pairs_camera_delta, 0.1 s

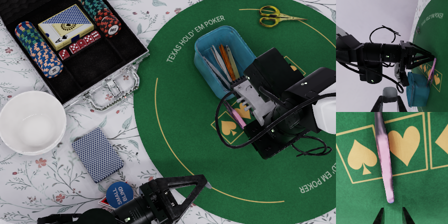R 178 55 906, -11 32 94, 84 -48 26, 21. L 47 111 757, 86 -46 22, -5 36 93, 17. Camera 879, 5 -36 -93

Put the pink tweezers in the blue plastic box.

R: position x=-7 y=-10 z=-9 rotation rx=+4.1 ry=-1.7 rz=-2.3 grip=+1 | L: rotation rx=+0.0 ry=+0.0 rz=+0.1 grip=-1
